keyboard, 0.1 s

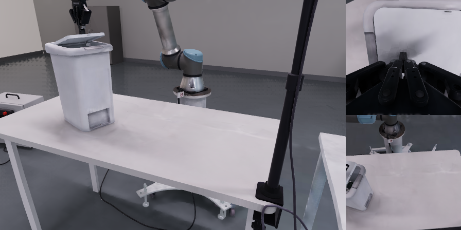R -347 98 1027, -3 100 -2, -71 0 70, 0. Camera 484, 0 40 92, 100 0 0

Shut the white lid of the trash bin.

> d1 f3 s1
